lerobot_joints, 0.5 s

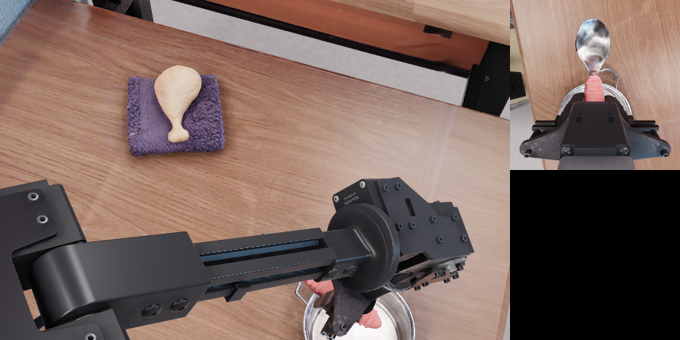R joints -41 18 14 18 68 -132, 257 -178 79, 5 31 -95, 98 -18 0, 22. Camera 29 -187 620, 50 19 -85, 36 -93 0
{"j1.pos": -41.2, "j2.pos": 17.9, "j3.pos": 13.8, "j4.pos": 17.6, "j5.pos": 68.0, "j6.pos": -132.2, "grip.pos": 40}

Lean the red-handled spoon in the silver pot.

{"j1.pos": -43.9, "j2.pos": 20.6, "j3.pos": 11.2, "j4.pos": 18.3, "j5.pos": 69.3, "j6.pos": -135.5, "grip.pos": 0}
